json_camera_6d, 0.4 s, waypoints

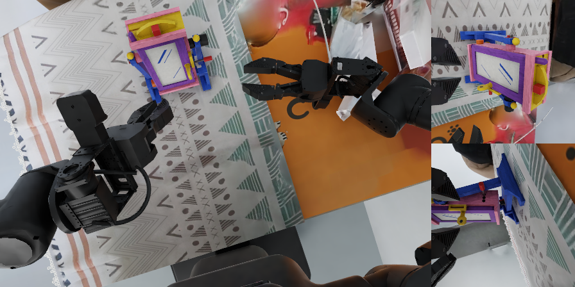R 75 -154 665, -99 -8 13, -11 95 -29, 41. L -114 -72 575, 20 -53 83, 95 -10 -29, 18. Camera 808, 1 1 -100
{"right": {"position": [0.075, -0.154, 0.665], "rotation": [0.100, 0.297, 0.950, -0.113, 0.952, -0.285], "gripper": 0.041}, "left": {"position": [-0.114, -0.072, 0.575], "rotation": [-0.236, -0.842, -0.484, 0.952, -0.100, -0.290], "gripper": 0.018}}

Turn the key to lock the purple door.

{"right": {"position": [0.075, -0.154, 0.665], "rotation": [0.098, 0.296, 0.950, -0.114, 0.952, -0.284], "gripper": 0.042}, "left": {"position": [-0.147, -0.036, 0.561], "rotation": [-0.211, -0.827, -0.521, 0.925, 0.003, -0.380], "gripper": 0.018}}
